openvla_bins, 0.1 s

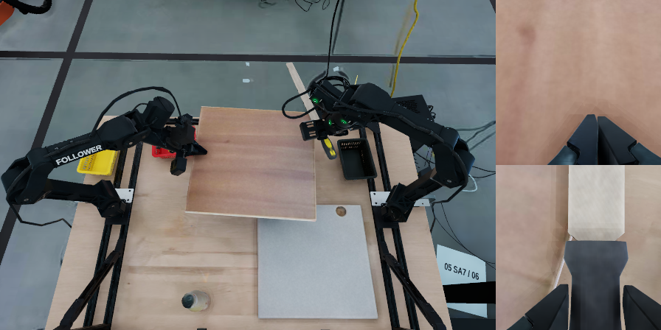R 229 -98 912, -12 16 98, 96 -22 16, 24. L -136 -40 902, 77 27 58, -1 91 -41, 0. Camera 1025, 0 -41 -91

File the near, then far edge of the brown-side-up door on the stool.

129 128 128 128 128 128 0 128 128 128 128 128 128 0
